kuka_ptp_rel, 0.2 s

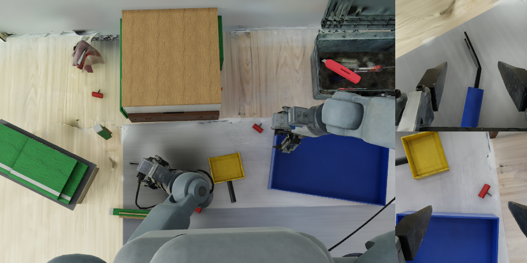R joints 27 33 -109 105 43 -17 -20, 330 -202 190, 3 34 -94, 100 -10 0, 84. L joints 78 -83 5 -88 -52 -18 -78, 254 202 49, 29 53 -80, 87 -49 -1, 56. Camera 133 31 1330, 18 -1 -98, -3 -100 0

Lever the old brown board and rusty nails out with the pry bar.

R: GRIP(84.7)
L: PTP_REL {A1 -1.32, A2 -1.23, A3 1.45, A4 2.52, A5 2.11, A6 -2.99, A7 -2.02}
L: GRIP(49.8)
